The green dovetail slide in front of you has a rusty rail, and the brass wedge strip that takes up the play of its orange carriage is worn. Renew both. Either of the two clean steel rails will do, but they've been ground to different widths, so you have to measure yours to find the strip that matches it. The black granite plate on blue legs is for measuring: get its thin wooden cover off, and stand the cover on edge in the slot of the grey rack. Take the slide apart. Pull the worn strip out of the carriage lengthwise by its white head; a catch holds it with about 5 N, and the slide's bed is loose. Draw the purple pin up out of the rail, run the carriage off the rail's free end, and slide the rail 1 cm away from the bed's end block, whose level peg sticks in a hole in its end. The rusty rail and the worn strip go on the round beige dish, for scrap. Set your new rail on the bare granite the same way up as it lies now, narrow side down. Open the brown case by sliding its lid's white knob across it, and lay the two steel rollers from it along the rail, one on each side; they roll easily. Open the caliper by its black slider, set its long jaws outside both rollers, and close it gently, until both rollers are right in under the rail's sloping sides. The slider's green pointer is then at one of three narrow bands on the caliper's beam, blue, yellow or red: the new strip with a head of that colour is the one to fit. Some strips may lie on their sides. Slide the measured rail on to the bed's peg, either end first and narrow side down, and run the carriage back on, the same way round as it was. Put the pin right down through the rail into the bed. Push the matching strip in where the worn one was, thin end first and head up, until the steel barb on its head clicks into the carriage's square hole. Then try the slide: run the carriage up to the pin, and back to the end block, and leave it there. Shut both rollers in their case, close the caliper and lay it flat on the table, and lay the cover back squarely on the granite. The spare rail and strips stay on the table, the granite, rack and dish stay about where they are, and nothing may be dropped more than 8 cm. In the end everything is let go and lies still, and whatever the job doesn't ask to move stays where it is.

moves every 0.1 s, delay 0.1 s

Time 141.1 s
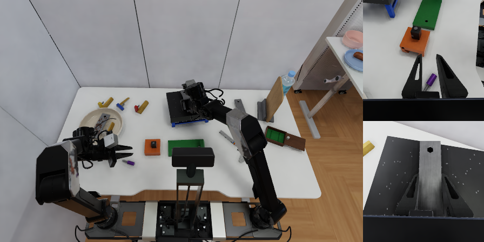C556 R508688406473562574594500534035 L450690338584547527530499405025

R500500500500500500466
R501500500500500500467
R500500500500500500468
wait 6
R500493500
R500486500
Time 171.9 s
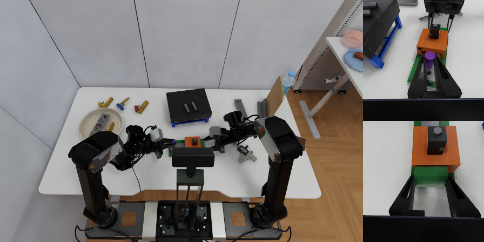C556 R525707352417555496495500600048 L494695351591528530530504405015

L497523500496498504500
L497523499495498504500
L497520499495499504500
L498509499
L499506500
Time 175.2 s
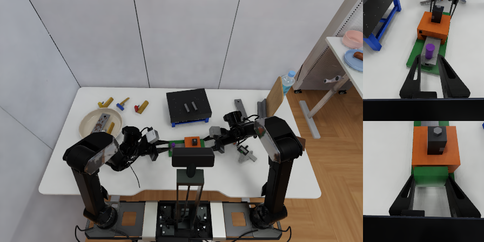C556 R525707352417555495494500600048 L487698351587538531534496406029

L476464530501488503500
L478472529499488503500
L476479530498488504500
L475484531498488504500
L475488531497488504500
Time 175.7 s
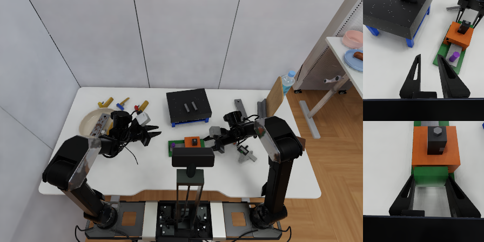C556 R525707352417555495494500600048 L477687362579545543550496413029

L475492532497488505500
L475495533497488505500
L475499533496489505500
L474503533495489504500
L473505533495488504500
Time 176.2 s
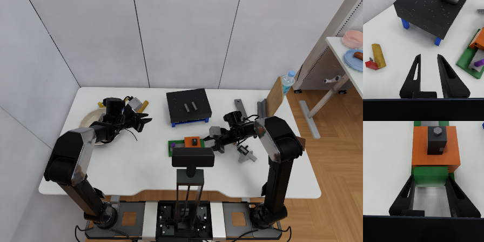C556 R525707352417555495494500600048 L464683378564553555567496426029

L474507532495488505500
L475511531494488505500
L475513532494488505500
L477515528495489504500
L480517525495490503500
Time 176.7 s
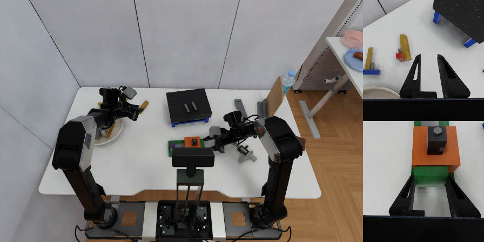C556 R525707352417555495494500600048 L453686393548562562580498440029

L483519520495491503500
L486518517496493503500
L489514512497495502500
L490512510498495502500
L491510509498495502500
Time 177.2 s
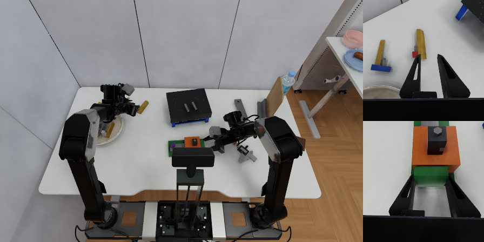C556 R525707352417555495494500600048 L447692400538567563586499449029

L493508508498496501500
L494507508498497501500
L493507507498497501500
L493507506499497501500
L493507506499497501500
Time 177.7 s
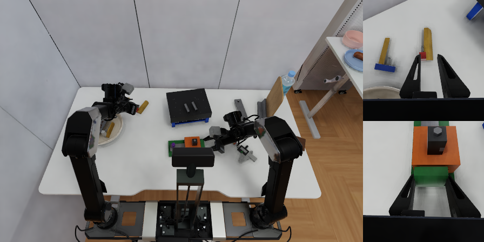C556 R525707352417555495494500600048 L444695404534569564589500454029

L494506505499497500500
L496503503
L497501502
L497500502
L498500502
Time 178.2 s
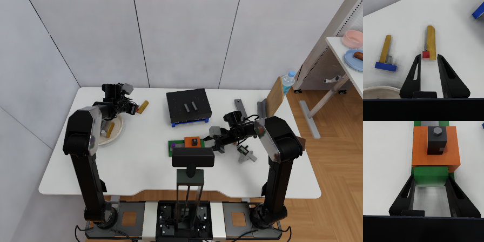C556 R525707352417555495494500600048 L443697404532570564590499455029

L498501501
L498501501
hold
hold
hold
hold
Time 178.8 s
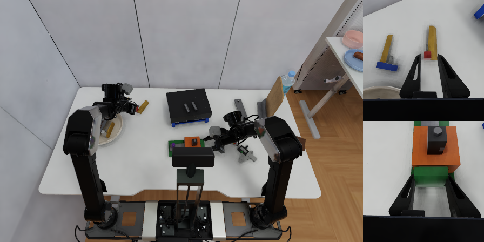C556 R525707352417555495494500600048 L443697405532570564590499456029

L502507502
L503513504
L504516504
L503517502498501501500
L503514500
L503512500
